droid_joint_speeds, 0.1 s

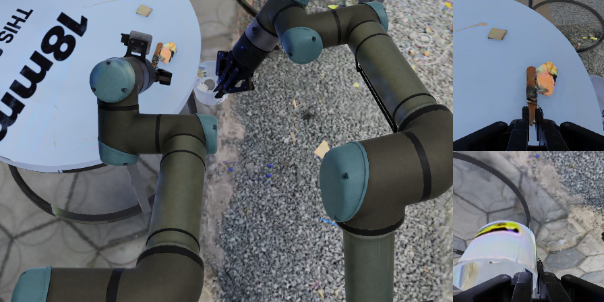R joints 92 -53 74 -93 -53 -114, 641 68 441, -27 59 -76, -93 -37 4, 7. L joints 78 -77 106 -153 -95 192, 677 220 533, 53 -20 -83, -41 -91 -4, 10. Camera 2 173 1655, 37 -7 -93, -19 -98 0

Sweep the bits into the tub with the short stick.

[0.00, 0.00, 0.00, 0.00, 0.00, 0.00, 1.00, -0.13, -0.07, 0.11, -0.05, 0.11, -0.16, 1.00]
